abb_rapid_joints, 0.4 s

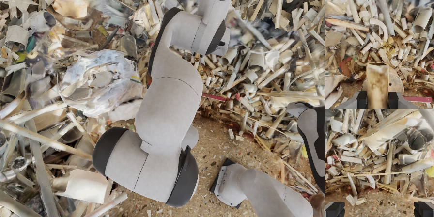R joints 1 -39 0 -160 -1 120 46, 325 -228 316, 0 -1 -100, 1 -100 1, 78. L joints 7 -34 2 -150 -1 110 33, 335 283 348, -10 -6 -99, 37 -93 2, 22. Camera -45 218 1037, 15 9 -98, 53 -85 0
T_ROB_R: MoveAbsJ [0.6,-39.1,0.4,-159.6,-0.9,120.3,46.0], vmax, fine, tool0;
T_ROB_R: g_MoveTo 78.0;
T_ROB_L: MoveAbsJ [7.1,-34.0,2.4,-149.9,-0.9,109.9,32.9], vmax, fine, tool0;
T_ROB_L: g_MoveTo 22.0;

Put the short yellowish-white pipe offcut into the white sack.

T_ROB_L: MoveAbsJ [12.1,-38.1,6.5,-149.3,2.6,107.8,34.2], vmax, fine, tool0;
T_ROB_L: g_MoveTo 15.7;
